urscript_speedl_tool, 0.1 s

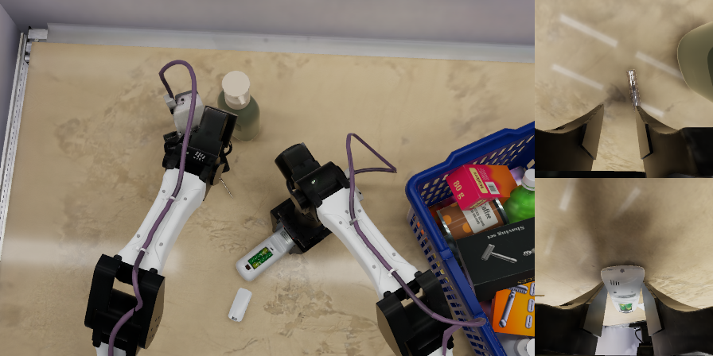R 40 1275 216, -11 99 -10, 60 -2 -80, 47. L -131 1256 355, -22 87 44, 93 5 36, 43. Camera 1287, 0 97 25, 100 0 0

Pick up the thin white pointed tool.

speedl(in_tool([0.000, 0.000, 0.000, 0.00, 0.00, 0.00]), a=5) # right
rq_move(245) # right
speedl(in_tool([-0.013, 0.022, 0.023, 0.15, 0.13, -0.19]), a=5) # left
rq_move(126) # left
